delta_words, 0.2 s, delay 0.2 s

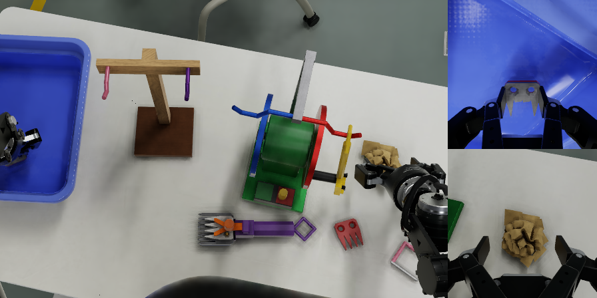R 317 962 339, 1 78 62, 100 -1 0, 87. L -428 1005 371, -19 96 20, -90 -9 -43, 46. Camera 1034, 0 93 36, 100 0 0

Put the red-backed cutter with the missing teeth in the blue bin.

R right 0 tipaway 0 L left 1 down 1 near 2 tipnear 1 open 24
